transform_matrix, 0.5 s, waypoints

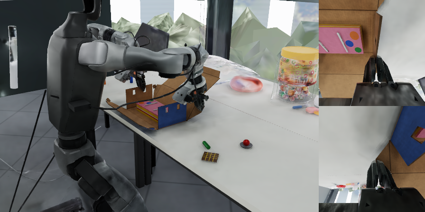R 343 -174 58, 30 6 -95, -6 100 4, 3. L 270 81 71, 25 -1 -97, 0 100 -1, 2. Camera -351 -951 479, 52 77 -37, 83 -56 -1
right matrix: -0.952 -0.063 0.298 0.343 -0.047 0.997 0.059 -0.174 -0.301 0.042 -0.953 0.058; gripper: 0.003
left matrix: -0.969 -0.003 0.248 0.270 -0.006 1.000 -0.009 0.081 -0.248 -0.010 -0.969 0.071; gripper: 0.002

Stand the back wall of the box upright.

right matrix: -0.728 -0.083 0.681 0.313 -0.061 0.997 0.057 -0.168 -0.683 0.000 -0.730 0.064; gripper: 0.000
left matrix: -0.969 -0.005 0.246 0.270 -0.003 1.000 0.009 0.084 -0.246 0.008 -0.969 0.072; gripper: 0.000
